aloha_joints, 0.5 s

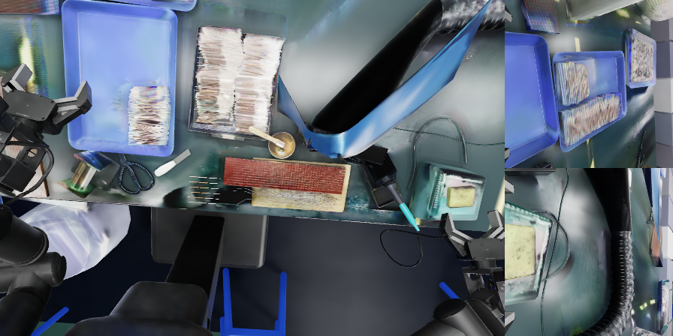R joints 37 -36 -56 -75 -26 6 61, 213 -694 125, 84 11 -53, 13 -99 0, 103. L joints -1 14 4 -141 28 83 8, 457 209 192, 79 -17 -59, -20 -98 2, 107. Camera 447 -154 797, -25 -2 -97, 7 -100 1
[-0.015, 0.252, 0.073, -2.468, 0.493, 1.444, 0.137, 1.00, 0.647, -0.624, -0.974, -1.303, -0.454, 0.107, 1.066, 0.97]

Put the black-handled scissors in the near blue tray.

[-0.015, 0.252, 0.073, -2.468, 0.493, 1.444, 0.137, 1.00, 0.724, -0.610, -1.057, -1.394, -0.488, 0.169, 1.088, 0.98]
